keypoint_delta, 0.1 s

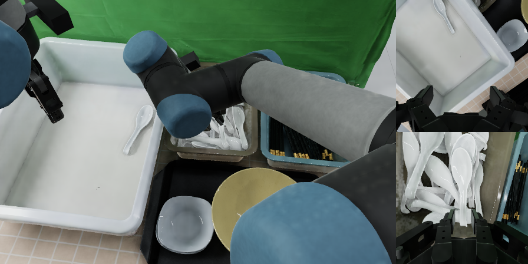R 33 661 492, 44 89 14, 88 -45 14, 26. L -254 440 370, 2 100 -1, 67 -1 -74, 85. Camera 792, 0 82 57, 100 0 0

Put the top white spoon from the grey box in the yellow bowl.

R507513502495502499503498501 L500500500
